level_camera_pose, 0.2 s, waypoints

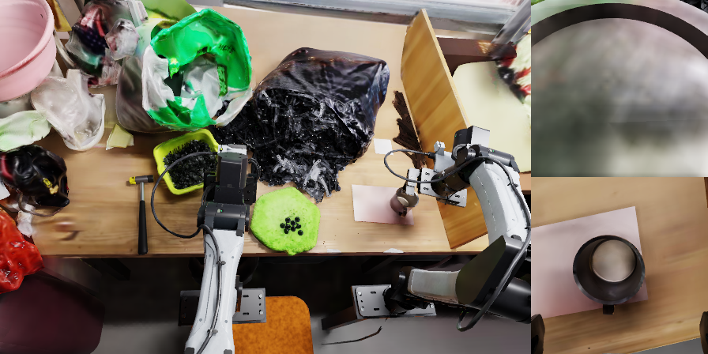R 487 728 378, 4 98 21, 98 0 -21, 98. L -20 697 378, -2 70 71, 100 2 1, 72. Camera 854, 8 87 49, 100 -9 0
R622682344504598521598500479098 L495674345498570571600502501072

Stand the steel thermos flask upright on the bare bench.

R620688343504598519597500477098 L495684344501568573600501498031
